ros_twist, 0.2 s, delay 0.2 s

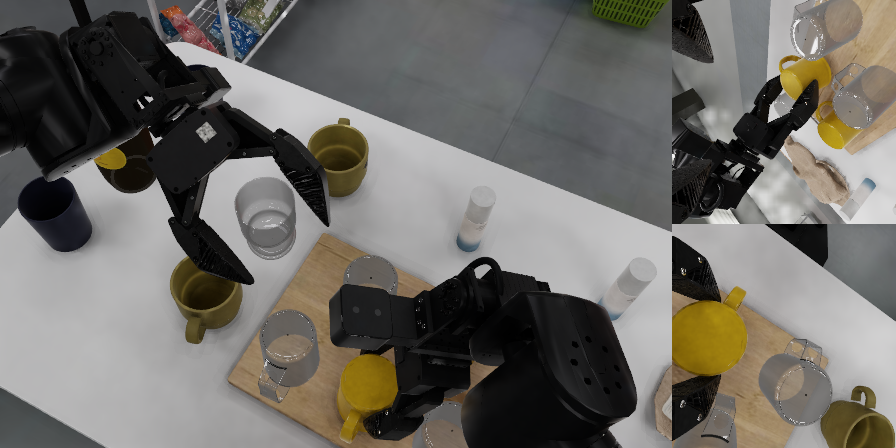R 405 63 70, -19 37 -91, 87 49 2, 69. L 431 160 257, -23 -83 -50, 66 -51 54, 92. Camera 183 -15 837, 45 24 -86, 47 -88 0

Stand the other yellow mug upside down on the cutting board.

right_twist: {linear: {x: 0.000, y: 0.004, z: -0.023}, angular: {x: 0.02, y: 0.01, z: -0.01}}
right_gripper: {position: 0.028}
left_twist: {linear: {x: 0.000, y: 0.000, z: 0.000}, angular: {x: 0.00, y: 0.00, z: 0.00}}
left_gripper: {position: 0.092}
